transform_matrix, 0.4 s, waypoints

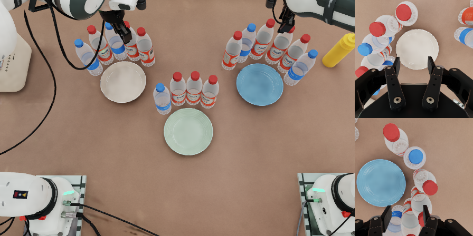R 560 -321 278, 4 -1 -100, 97 -23 4, 55. L 523 237 284, 2 -1 -100, -81 -58 -1, 54. Camera -32 37 1048, 31 1 -95, -1 -100 -2
right matrix: 0.229 0.972 0.042 0.560 0.973 -0.229 -0.014 -0.321 -0.004 0.045 -0.999 0.278; gripper: 0.055
left matrix: 0.580 -0.814 0.024 0.523 -0.814 -0.581 -0.008 0.237 0.020 -0.015 -1.000 0.284; gripper: 0.054

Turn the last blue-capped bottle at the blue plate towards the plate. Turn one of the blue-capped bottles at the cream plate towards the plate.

right matrix: 0.263 0.965 -0.001 0.589 0.965 -0.263 -0.001 -0.256 -0.001 0.000 -1.000 0.255; gripper: 0.054
left matrix: 0.401 -0.916 0.003 0.598 -0.916 -0.401 0.000 0.289 0.001 -0.003 -1.000 0.256
